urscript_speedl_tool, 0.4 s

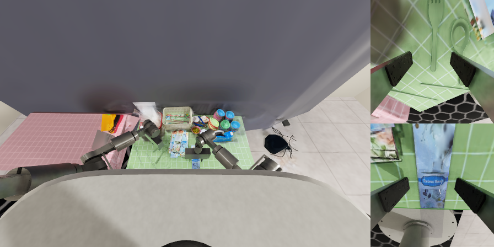R 85 945 314, 0 100 0, 100 0 1, 82. L -223 932 422, 0 100 0, 74 1 -67, 66. Base. Camera 973, 0 82 57, 100 -1 0

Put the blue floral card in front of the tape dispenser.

speedl(in_tool([0.003, 0.003, 0.009, 0.00, 0.01, 0.01]), a=5) # right
rq_move(37) # right
speedl(in_tool([0.000, 0.000, 0.000, 0.00, 0.00, 0.00]), a=5) # left
rq_move(79) # left
set_base([0.000, 0.000, 0.000])
